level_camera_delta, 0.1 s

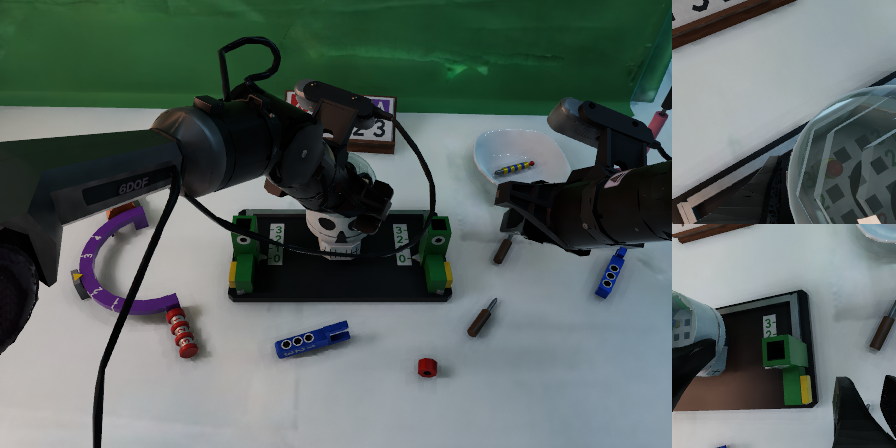R 201 416 377, -27 79 56, 94 35 -4, 20. L 18 456 445, 28 82 50, 87 0 -49, 80. Camera 537, 2 75 67, 100 -3 0

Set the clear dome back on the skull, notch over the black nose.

R500500500500500500501 L500503500500500500488
